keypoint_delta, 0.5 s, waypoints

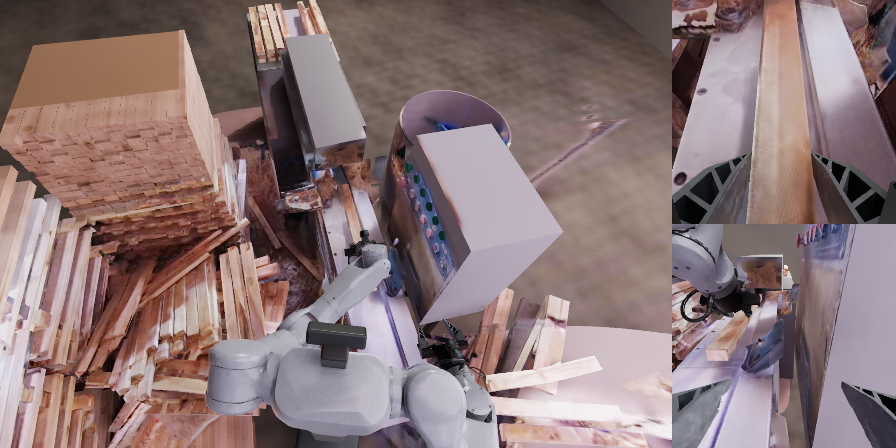R 320 1093 348, -20 26 94, 98 2 20, 78. L 117 1182 674, -13 73 67, 98 -1 20, 40. Camera 1227, 2 84 54, 100 -2 0

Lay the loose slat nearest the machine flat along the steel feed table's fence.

L491517544461499491539499507
